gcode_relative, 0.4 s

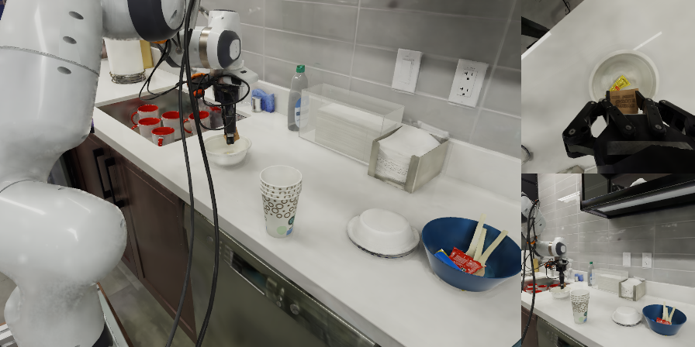R 547 415 77, 0 -2 -100, 43 90 -2, 54. Camera 13 -455 539, 52 69 -50, 80 -60 0

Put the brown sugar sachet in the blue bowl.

G91 G1 X8.8 Y-55.8 Z7.3 A-0.2 B-0.6 C3.0 S52.3
